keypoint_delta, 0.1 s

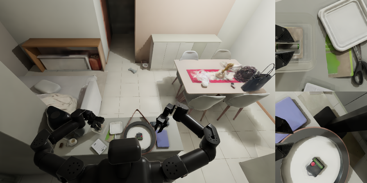R 194 1008 415, -26 91 -34, -80 0 60, 19. L -350 1116 482, 16 99 -6, -31 0 -95, 20. Camera 1149, 2 76 65, 100 -2 0

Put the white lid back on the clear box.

R500500500496500503504500497 L500489500501500503498500495
